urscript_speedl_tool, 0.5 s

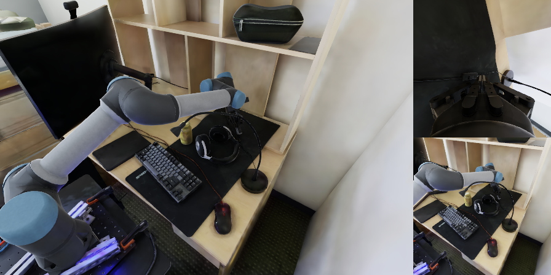R 169 621 754, 28 78 -55, 36 -62 -70, 1. Camera 697, 0 66 75, 100 0 0

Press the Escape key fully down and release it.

speedl(in_tool([-0.019, 0.016, -0.064, 0.01, 0.01, 0.00]), a=5)
rq_move(254)
